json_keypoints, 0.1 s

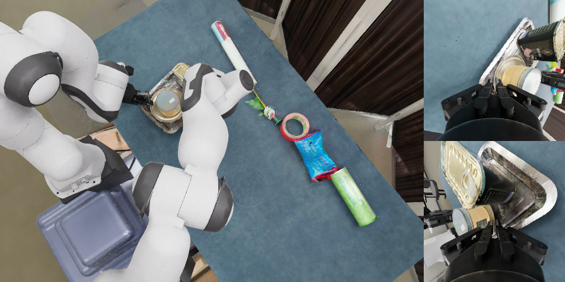R 429 220 28, -48 36 -80, 63 -49 -60, 5. L 310 314 28, 42 -32 -85, 69 -50 53, 6. Camera 274 -166 1230, 12 18 -98, 82 -57 0
{"right": {"points": [487.1, 177.0, 124.1, 421.2, 226.6, 36.0, 437.1, 214.3, 20.8]}, "left": {"points": [259.7, 352.4, 129.5, 318.8, 307.3, 34.6, 301.2, 320.2, 20.9]}}

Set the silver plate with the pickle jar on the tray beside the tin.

{"right": {"points": [489.8, 182.1, 126.6, 429.6, 227.0, 32.4, 443.3, 216.8, 21.1]}, "left": {"points": [263.5, 352.7, 128.7, 323.9, 308.7, 34.3, 310.3, 318.5, 23.1]}}
